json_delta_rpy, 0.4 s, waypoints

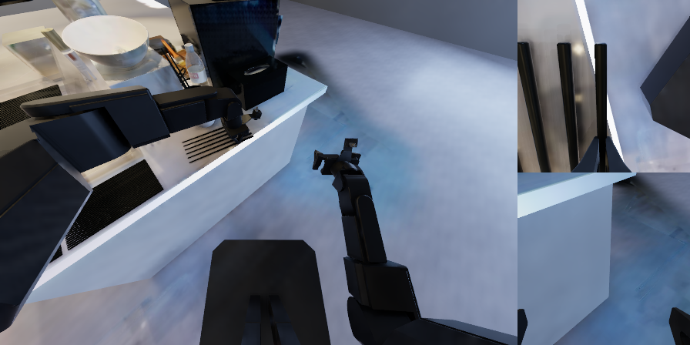R 552 -237 15, 94 0 -35, -1 -100 -1, 99. L 617 111 12, 2 -4 -100, -87 -49 0, 4. Base. Camera 217 27 451, 50 0 -87, 0 -100 0

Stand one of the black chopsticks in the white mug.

{"right": {"position": {"x": 0.1, "y": 0.0, "z": 0.2}}, "left": {"position": {"x": -3.6, "y": 7.8, "z": 13.3}, "rotation": {"roll": -1.6, "pitch": -1.8, "yaw": 2.9}, "grip": 0.00}, "base": {"forward": 0.0, "left": 0.0, "turn_left": -0.1}}
